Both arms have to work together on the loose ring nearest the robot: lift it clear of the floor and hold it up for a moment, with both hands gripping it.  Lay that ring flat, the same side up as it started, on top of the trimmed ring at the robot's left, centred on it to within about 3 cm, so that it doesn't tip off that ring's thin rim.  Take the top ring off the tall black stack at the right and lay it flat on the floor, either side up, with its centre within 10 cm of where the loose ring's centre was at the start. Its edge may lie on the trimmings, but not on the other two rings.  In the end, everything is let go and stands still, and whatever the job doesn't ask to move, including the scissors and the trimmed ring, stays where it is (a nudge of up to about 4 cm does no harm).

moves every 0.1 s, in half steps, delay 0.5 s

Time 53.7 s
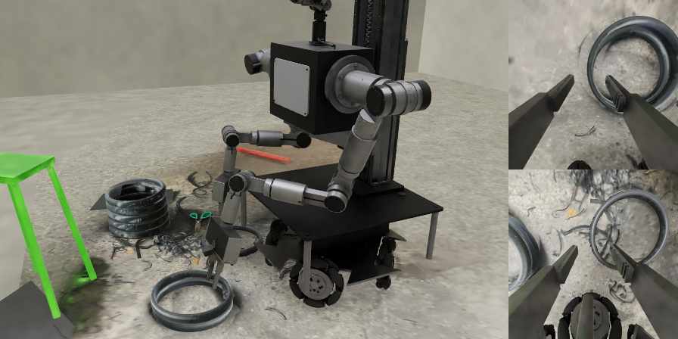C520 R471694666486599505534501594043e546622690 L470695559474596488458501591043e559624556 E500558

hold
hold
hold
hold
hold
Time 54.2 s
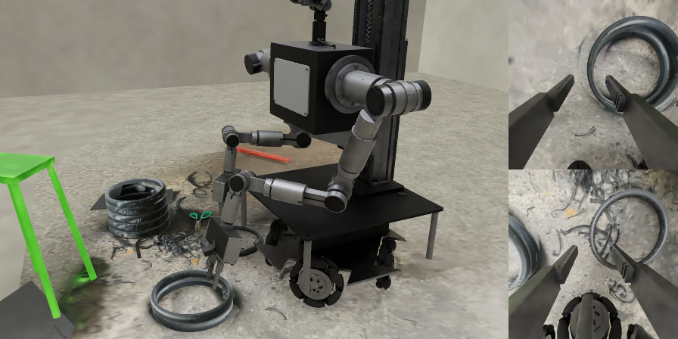C520 R471694666486599505534500594043e546622690 L470695559474596488458501591043e559624556 E500558

hold
hold
hold
hold
hold
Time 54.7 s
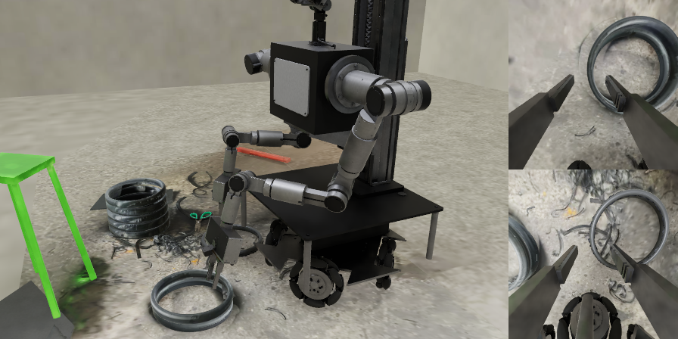C520 R471694666486599505534500594043e546622690 L470695559474596488458501591043e559624556 E500558

done
